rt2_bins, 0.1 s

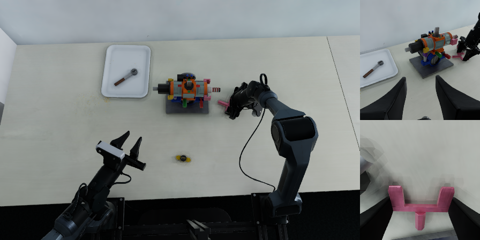R 406 -198 15, 11 25 -96, -91 42 0, 70. L 219 177 209, 86 -46 -23, -47 -88 1, 43. Camera -5 42 993, 34 -2 -94, -3 -100 1

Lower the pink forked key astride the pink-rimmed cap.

0 128 127 134 128 128 127 182 129 127 129 121 133 130 173
